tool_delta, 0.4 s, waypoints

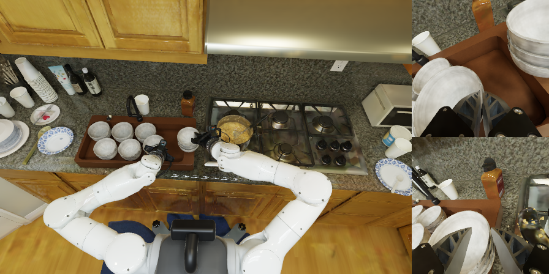R -17 919 649, -42 50 75, 90 31 30, 26. L -196 987 607, 4 65 76, 91 29 -30, 2. Camera 1113, 2 83 56, 100 -2 0

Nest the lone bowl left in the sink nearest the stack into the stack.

R536429475497499493501 L530499441469530524498
